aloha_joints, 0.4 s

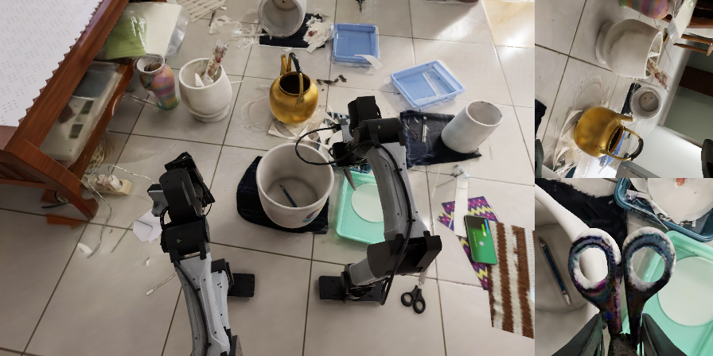R joints 8 88 99 -82 -1 -3, 314 -153 267, 32 6 -95, 19 -98 0, 25. L joints 17 39 59 -47 4 -99, 234 258 321, 87 19 -46, 40 28 87, 97. Camera -129 41 971, 47 3 -88, 3 -100 -2
[0.291, 0.681, 1.022, -0.814, 0.062, -1.727, 0.99, 0.141, 1.531, 1.720, -1.429, -0.022, -0.055, 0.26]

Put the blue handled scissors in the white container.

[0.291, 0.681, 1.022, -0.814, 0.062, -1.727, 1.00, 0.516, 1.656, 1.838, -1.437, -0.006, -0.003, 0.00]
